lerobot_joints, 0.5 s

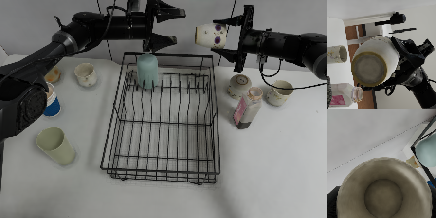R joints -2 122 -94 84 59 4, 528 -136 247, 47 84 -27, -48 -1 -88, 65. L joints -13 136 -117 -91 62 22, 523 -24 273, 23 -96 -13, -13 -16 98, 89. Camera 2 -28 686, 55 4 -84, 7 -100 0
{"right_j1.pos": -2.4, "right_j2.pos": 121.6, "right_j3.pos": -93.7, "right_j4.pos": 84.3, "right_j5.pos": 59.1, "right_j6.pos": 3.8, "right_grip.pos": 65, "left_j1.pos": -13.2, "left_j2.pos": 136.1, "left_j3.pos": -117.4, "left_j4.pos": -90.7, "left_j5.pos": 62.2, "left_j6.pos": 21.7, "left_grip.pos": 89}

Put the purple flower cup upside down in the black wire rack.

{"right_j1.pos": -0.5, "right_j2.pos": 122.3, "right_j3.pos": -94.6, "right_j4.pos": 89.9, "right_j5.pos": 58.8, "right_j6.pos": 6.4, "right_grip.pos": 52, "left_j1.pos": -13.3, "left_j2.pos": 136.2, "left_j3.pos": -117.5, "left_j4.pos": -91.1, "left_j5.pos": 62.4, "left_j6.pos": 21.9, "left_grip.pos": 89}
